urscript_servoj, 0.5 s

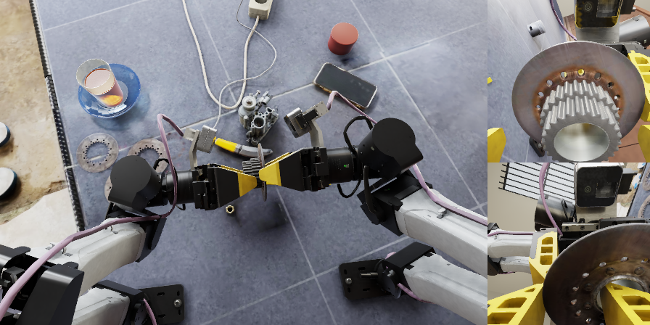R joints 22 71 19 50 -68 70, 191 -17 206, 0 100 -1, 32 -1 -95, 38. L joints -23 85 15 70 67 -71, 192 11 169, -1 -100 0, -32 0 95, 94. Camera 59 34 694, 30 -4 -95, -12 -99 0
servoj([0.3875, 1.2365, 0.3314, 0.8747, -1.1812, 1.2172]) # right
rq_move(153) # right
servoj([-0.4020, 1.4906, 0.2631, 1.2228, 1.1757, -1.2442]) # left
rq_move(0) # left

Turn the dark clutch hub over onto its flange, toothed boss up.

servoj([0.3875, 1.2365, 0.3320, 0.8697, -1.1812, 1.2169]) # right
rq_move(255) # right
servoj([-0.4186, 1.5001, 0.2855, 1.2202, 1.1435, -1.2362]) # left
